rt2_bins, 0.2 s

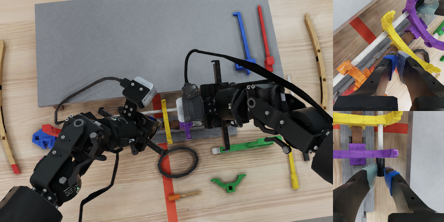R 335 -68 67, 25 48 -84, 96 1 29, 11. L 307 11 69, 21 -60 -77, -65 -68 35, 0. Camera 130 14 824, 26 -3 -97, -12 -99 0

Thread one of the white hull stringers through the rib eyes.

0 128 129 128 130 128 128 195 128 128 128 128 128 128 255
